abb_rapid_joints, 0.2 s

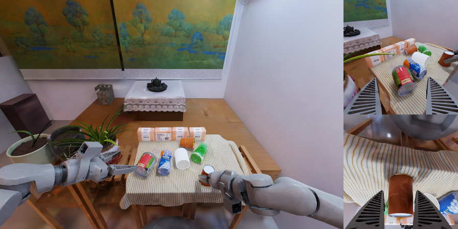R joints -76 -67 -32 -140 -98 26 55, 304 -166 47, 68 12 -72, -17 99 0, 80. L joints 103 30 -26 -136 -17 42 -47, 309 216 155, 66 -55 -51, -65 -76 0, 118. Base. Camera -120 30 646, 86 -2 -51, -2 -100 1
T_ROB_R: MoveAbsJ [-76.4,-66.7,-31.9,-140.0,-97.7,26.2,54.7], vmax, fine, tool0;
T_ROB_R: g_MoveTo 79.7;
T_ROB_L: MoveAbsJ [102.8,29.7,-26.2,-136.0,-16.9,41.9,-46.8], vmax, fine, tool0;
T_ROB_L: g_MoveTo 118.4;
Set_base [0.0,0.0,0.0];

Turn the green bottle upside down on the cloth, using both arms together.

T_ROB_R: MoveAbsJ [-76.9,-68.2,-30.5,-141.9,-95.7,25.6,55.9], vmax, fine, tool0;
T_ROB_R: g_MoveTo 81.4;
Set_base [-0.3,-0.2,0.0];
